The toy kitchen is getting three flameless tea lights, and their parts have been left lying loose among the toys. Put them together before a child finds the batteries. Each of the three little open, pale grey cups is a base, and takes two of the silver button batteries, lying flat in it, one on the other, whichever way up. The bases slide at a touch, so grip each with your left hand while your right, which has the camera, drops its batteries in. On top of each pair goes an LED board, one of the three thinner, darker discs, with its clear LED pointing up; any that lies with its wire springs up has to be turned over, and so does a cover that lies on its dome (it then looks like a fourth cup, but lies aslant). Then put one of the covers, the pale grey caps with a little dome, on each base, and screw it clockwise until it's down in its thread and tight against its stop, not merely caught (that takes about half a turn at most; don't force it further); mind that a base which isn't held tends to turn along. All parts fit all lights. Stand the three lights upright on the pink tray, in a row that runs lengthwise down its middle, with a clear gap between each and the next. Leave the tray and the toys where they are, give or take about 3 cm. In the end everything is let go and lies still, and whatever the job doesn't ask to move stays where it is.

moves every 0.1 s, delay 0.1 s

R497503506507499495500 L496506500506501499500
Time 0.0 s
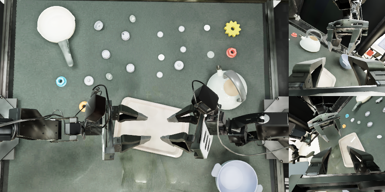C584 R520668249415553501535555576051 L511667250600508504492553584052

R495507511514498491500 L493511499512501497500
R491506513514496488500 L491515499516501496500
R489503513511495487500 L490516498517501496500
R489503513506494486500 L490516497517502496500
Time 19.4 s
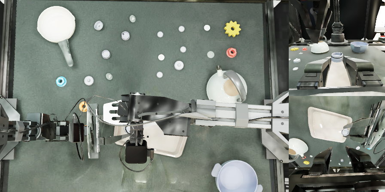C584 R504679262500600500400500499042 L499688249600492503497501600025

R517518528
R518520532
R515516526
R516516526
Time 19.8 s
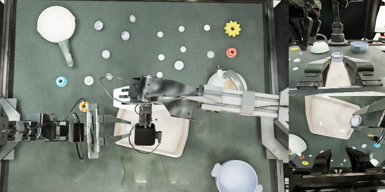C584 R509685272500600500400500499039 L499688249600492503497501600025

R517519528
R520522533
R516517527
R517517526
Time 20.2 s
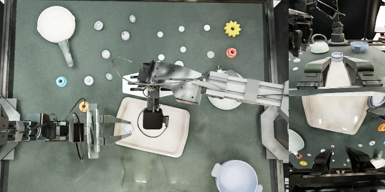C584 R514692281500600500400500499039 L499688249600492503497501600025

R516518525
R516519524
R515516522
R511512515
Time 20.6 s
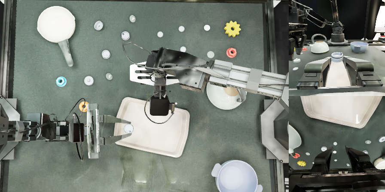C584 R518697289499600500400499499039 L499688249600492503497501600025

R509513508
R507515504
R506517503
R506518503
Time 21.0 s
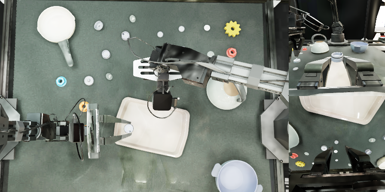C584 R519699291498600501400498500039 L499688249600492503497501600025

R507518503
R507517503
R507516503
R508516503
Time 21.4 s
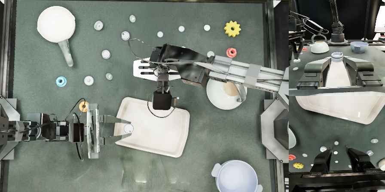C584 R519703292498600501400498499039 L499688249600492503497501600025

R507514502
R507511501
R506508501
R506508501
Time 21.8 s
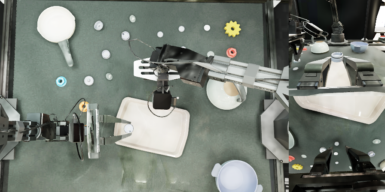C584 R520705292498600501400498500039 L499688249600492503497501600025

R506508501
R506508501
R505506501
R503504501
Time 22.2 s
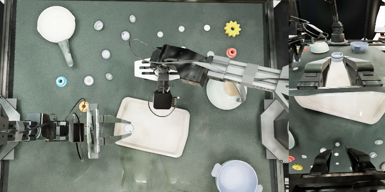C584 R520706293499600500400499499039 L499688249600492503497501600025

R502502500
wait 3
R500503500
R500506501
R501507501
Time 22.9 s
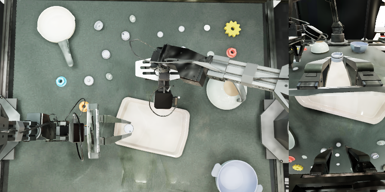C584 R521707293500600500400500499039 L499688249600492503497501600025

R501507502
R501507502
R501507502
R500507501
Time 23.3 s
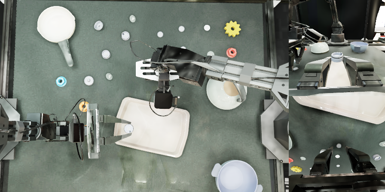C584 R521709293500600500400500499039 L499688249600492503497501600025

R500508501
R500507501
R500507501
R500500500
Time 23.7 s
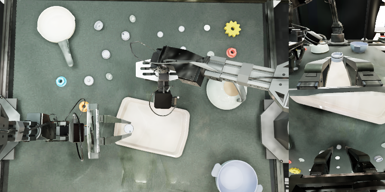C584 R521711293499600500400499499039 L499688249600492503497501600025

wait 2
R501498500
R501497500
R500497500
R501497500
R500497500
R500497500
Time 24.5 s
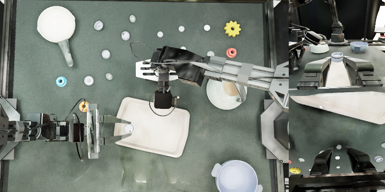C584 R521711293500600500400500499039 L499688249600492503497501600025

R500497500
R500497500500500500461
R499497501500500501461
R498497501500500501475
R498497501501500501483
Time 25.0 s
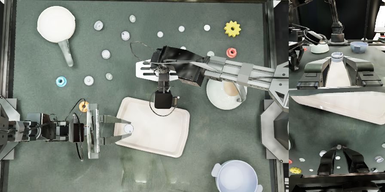C584 R522711293500600500400500499018 L499688249600492503497501600025

R498497501501500501483
R498498500500500501483
R499479500
R499461500
R496446496
R493439492
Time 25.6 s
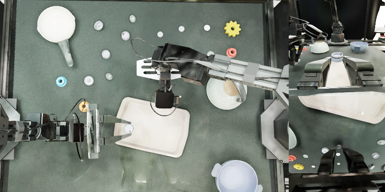C584 R522703293500600499400500499018 L499688249600492503497501600025

R487451481
R482466470
R479476463
R484484474
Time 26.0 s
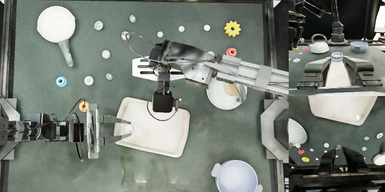C584 R519688288500600500400500500018 L499688249600492503497501600025

R484486474
R483486472
R480485464
R484492471
